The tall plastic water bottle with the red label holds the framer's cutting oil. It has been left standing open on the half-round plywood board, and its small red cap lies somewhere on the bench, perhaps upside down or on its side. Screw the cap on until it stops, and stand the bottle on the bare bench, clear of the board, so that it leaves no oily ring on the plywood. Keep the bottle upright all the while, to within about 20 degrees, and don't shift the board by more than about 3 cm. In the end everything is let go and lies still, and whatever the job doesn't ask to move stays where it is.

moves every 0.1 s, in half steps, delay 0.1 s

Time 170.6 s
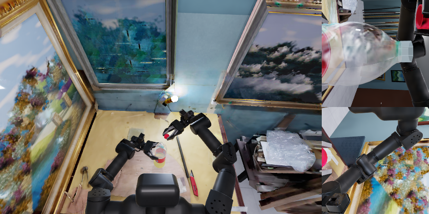C549 R510721377424517438437500578032e586709333 L508758367591500459459499409082e423746313

L501494502
L501494502
L501494502
L501494502
L501496502
L500496500
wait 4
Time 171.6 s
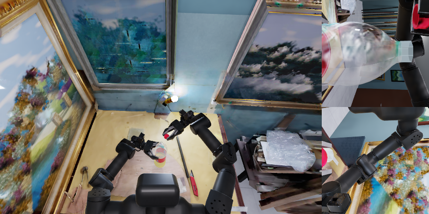C549 R510721377424517438437500577032e586709333 L508757367591500459459500409082e423746313

hold
hold
R496494495
R491488489502498499490
R485490479
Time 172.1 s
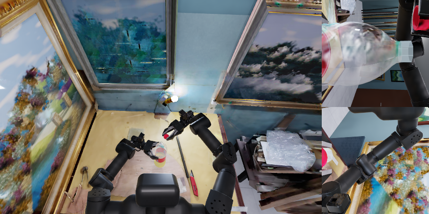C549 R509720376424517437436500577032e587709332 L508757367591500459459500409082e423746313

R478496474
R476502468
R476506468
R484506474
R489506481e510492497
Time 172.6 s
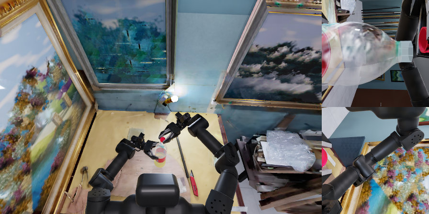C549 R504719369424518437436500577032e590709331 L508757367591500459459500409082e423746313

R495504491e507490499
hold
hold
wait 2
R499506498
R495514497
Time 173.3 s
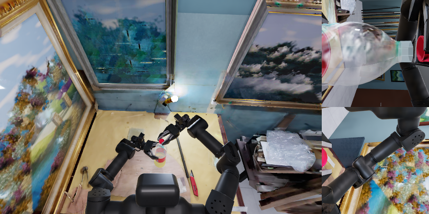C549 R502720368424518437436500577032e591708331 L508757367591500459459500409082e423746313

R495518497
R497518497
R500520500
R500522500 Le492492506
R500524500499506498490 L501500502500496500490e484494500
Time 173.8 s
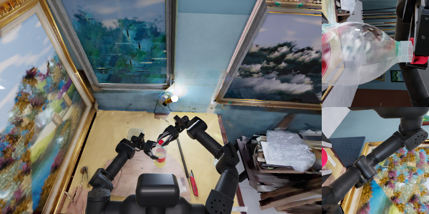C549 R502724367424518437436500577032e591709330 L508757367591499459459500409082e422746313

R501522502499514498490 L500500503501492502490
R500516500500522500490 L501498502501484502490
R500512500499528498490 L504496502500476500490
R499510498497528500490 L504492499502476499490
R500510497499528498490 L504492499502476499490
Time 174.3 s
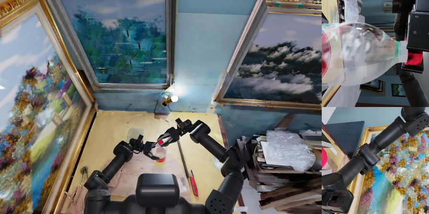C549 R501726369414517452451499587032e597711325 L509758368596501473473499404082e417746309

R500510497499524498490 L502494499502482499490
R502510496497516497490 L503492497503488497490
R502510499497508497490 L502494499502494499490
R502508499 L502492499
R503508500 L501492502
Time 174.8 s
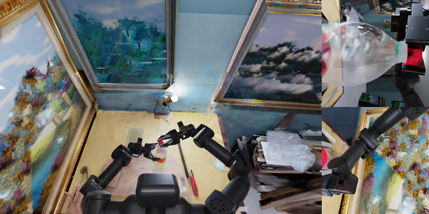C549 R501726368408517465464499593032e604710320 L509758368599501485485499401082e413748303

R503508500 L501492502
R503508500 L501492502
R503508500 L501492502
R503508500 L501492502
R503508500 L501492502
R500508500 L501492502
R500508500 L501492502
R500508500 L501492502
R502508499 L501494502
R502510499 L500494500
R502510499 L500496500
R500510500
R500510500
R500510500
R500510500
R500510500
R501512502499508498490 L501498502502492499490
R501512502499516498490 L501498502502486499490
R502516499497526497490 L502500499500478500490
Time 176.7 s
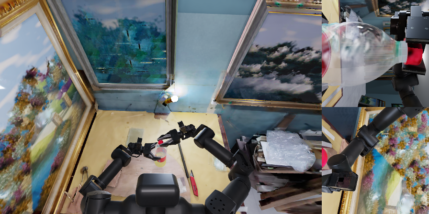C549 R501725369406517469468498595032e606710318 L509757369599500489489500401082e412748302

R501516502497534497490 L500502500500472500490
R502516499496536498490 L502502499500472500490
R502518499496536498490 L502504496500472500490
R503518497497536497490 L502502496500470500490
R503518497496536495490 L502502496500470500490
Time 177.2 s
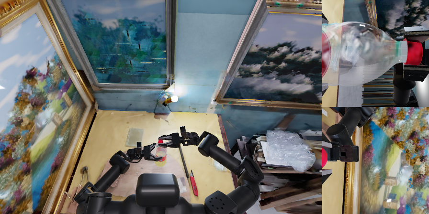C549 R500725371401516503502498600032e614709308 L509757371598500518518500402082e408750291

R503518497495536497490 L502502496500470500490
R503518497496536498490e518508462 L502502496501470502490
R504518499496536498490e515510464 L502504496501472502490e510516450
R503514500496536498490 L502504496500472500490e516516450
R503512500496536498490 L502504496499470498490
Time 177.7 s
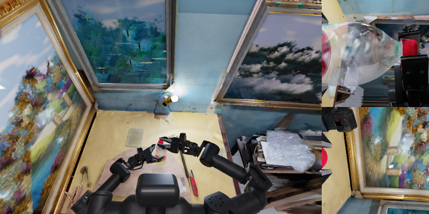C549 R501726372407516532532499595033e619709300 L509756372591500542542500409082e407752281

R504512499497536497490 L502506496500470500490
R504512499497536497490 L502508496500470503490
R504512499497536500490 L502508496500470503490
R502512499497534500490 L502508496498470501490
R500512497496536498490 L502508496498470501490
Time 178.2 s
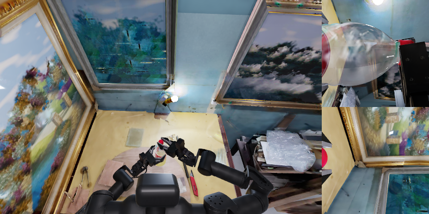C549 R502726373423516562562499578033e619711298 L509756373576499565565500424082e412755272

R500510497496536498490 L502508496500470500490
R500510497497534500490e474546509 L500508497500468500490e545514457
R500510497497534500490e466552510 L500510497498468501490e548512460
R502508499496536501490 L500508497498468501490
R502508499497528500490 L499506496500476503490
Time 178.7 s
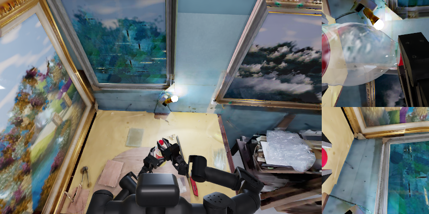C549 R503726374447516583584499554033e614720300 L508756374555499584584499445082e421758264

R499508498497520500490 L499506496500482503490
R499508498497512500490 L500508497500490503490
R500508500 L503508495e498500501
R500508500 L503510495e493498504
R500508500 L502508496
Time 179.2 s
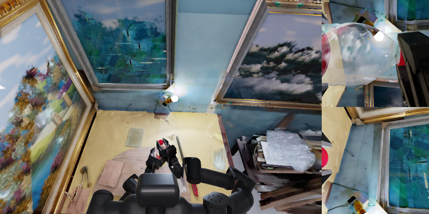C549 R503726374458516589591500542033e609725303 L508756374545499589589498455082e426759261

R500506500 L502506496
R500506500 L502506496
R500506500 L502506496
R500506500 L502506496
R500506500 L502506496
R500506500 L502506496
R500506500 L505506496
R500504500 L505504496
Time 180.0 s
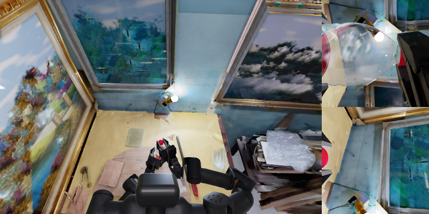C549 R503727374458517589591500542033e609725303 L508757374545499589589499455082e425759262

L505504496
L505502496
L505502496
L505502496501498502490
R500502500500504500490 L503502497
R501502502500508500490 L505502496500496500490
R501502502500510500490 L505502496500492500490
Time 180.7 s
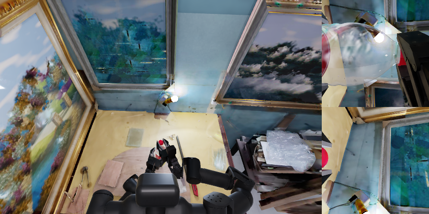C549 R503727374460517590591500540033e608726303 L507757374543499590590500457082e425759262

R503502500500510500490 L505504496498492501490e501500507
R503504500500510500490 L503504497498492501490e495500512
R500500500500508500490
R500500500500506500490 L502502499500496500490
hold
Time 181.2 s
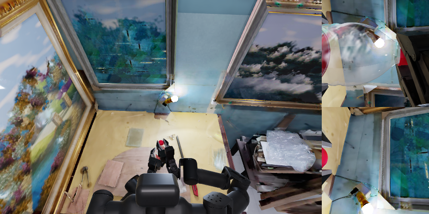C549 R503727374468517593594500533033e605729305 L508757374537500593593500463082e426760262

hold
hold
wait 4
R500500500500500500530
R500500500500500500530
R498498501500500500526
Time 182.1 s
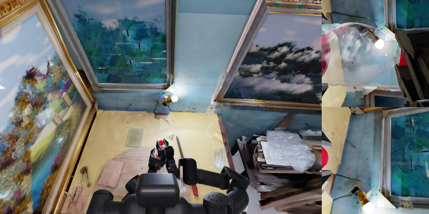C549 R504728374468517593595500532044e604729305 L508757374536499593593500464082e426760262

R498492501501500502509 L500504500
R498492501 L500504500
R500492500
R500492500
R500492500
R506466501
R511442501
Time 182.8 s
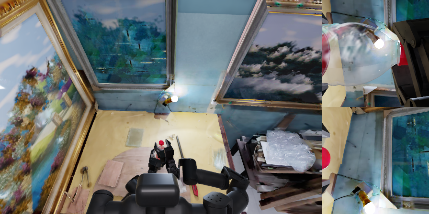C549 R504728374468519593595500532061e606728304 L508757374536500593593500464082e427760262

R555430504
R597436500
R623464501 L495496519e489500527
R628490497e593396378 L491490539e488500541
R607510497e563408395 L482486575
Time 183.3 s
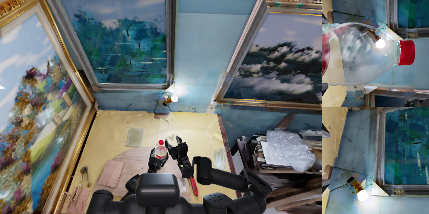C549 R523717373467517593594501533061e620713294 L508757376537500593593499463082e426760265

R580512496 L476490596
R540506498 L469492609
R514502501 L469492609
R498496501 L469494609
R498494501 L470494611
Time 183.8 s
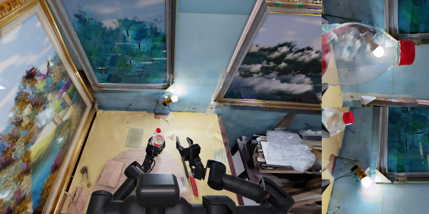C549 R536719373469518593595500532061e628699280 L502756399537500593593500463082e428760281

R497494500 L470498611e508482584
R497494500 L470500608e507476586
R498494501 L474506603
R498494501 L476512599
R497494500 L479520575
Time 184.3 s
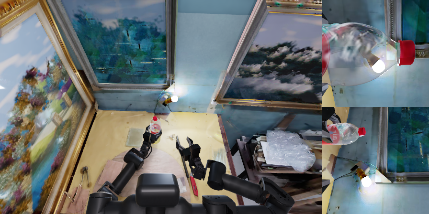C549 R536719373469518593595500532061e628699280 L496758424537500593593500463082e431756299

R497494500 L482524554
R498494501 L492528528e500484531
R500494500 L494526515e492486525
R500494500 L496518508
R497494500 L498514504
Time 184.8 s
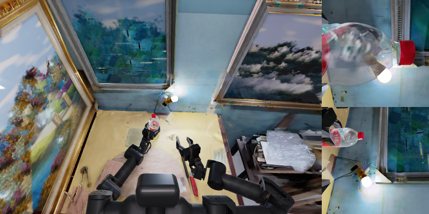C549 R536719373469518593595500532061e628699280 L494764433537500593593500463082e434752307

R497494500 L497506503
R497494500 L498504501
R497494500 L498504501
R497494500 L498504501
R498494501 L498504501
R498494501 L498504501
R498494501 L498504501
R497494500 L498504501
R497494500 L498504501
R500496500 L500504500
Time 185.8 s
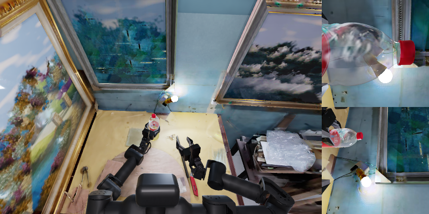C549 R536719373469518593595500532061e628699280 L494765433537499593593500463082e434752308

R500496500 L499504498
R500496500 L499504498
R497496500 L499504498
R497496500 L499504498498500501526
R497496500 L499504498498500501526
R500496500 L499504498500500500522
R500496500 L500504500500500500507
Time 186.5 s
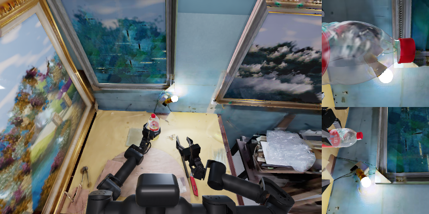C549 R536719373469518593595500532061e628699280 L494764433537499593593501463106e434752308

L500504500
hold
hold
L493500480
L484500459
L471502428
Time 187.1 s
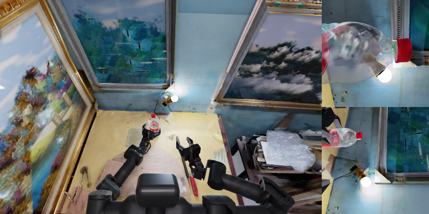C549 R536719373469517593595500532061e628699280 L493764431537499593593501463107e432752306

L464498407
L469496416
L476496437
L487498469
L494502490
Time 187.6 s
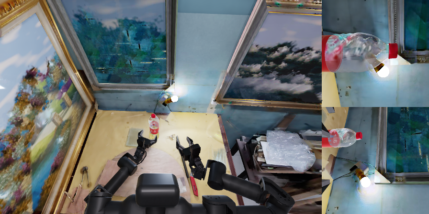C549 R536719373468517593595500532061e628699280 L486762414537499593593501463107e420755292

L497502497
hold
L497504500
L497504500
L497504500
L497504500
L497504500
L497504500
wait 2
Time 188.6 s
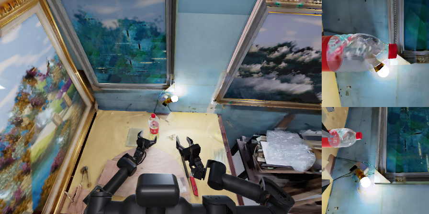C549 R536719373468517593595500532061e628699280 L486762414537500593593501463107e419755291

hold
hold
hold
hold
hold
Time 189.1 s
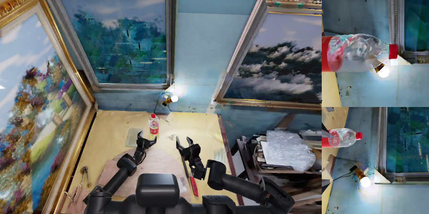C549 R536719373468517593595500532061e628699280 L486763414537500593593501463107e419755291

hold
hold
hold
hold
hold
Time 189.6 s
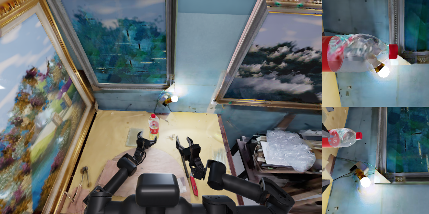C549 R536719373468517593595500532061e628699280 L486763414537500593593501463107e419755291

hold
hold
hold
hold
hold
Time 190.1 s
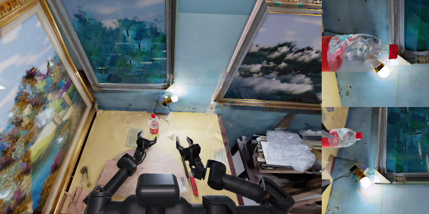C549 R536719373468517593595500532061e628699280 L486763414537500593593501463107e419755291

done
